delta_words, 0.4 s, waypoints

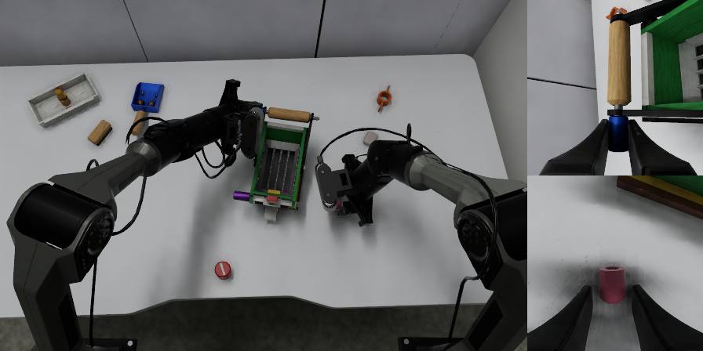R 156 836 301, -26 97 -4, -16 0 99, 33. L -23 735 462, 62 54 57, -10 78 -62, 17. Camera 853, -1 92 40, 100 1 0

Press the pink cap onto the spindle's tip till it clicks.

R right 1 up 12 away 1 tipaway 0 close 33 L right 0 close 17
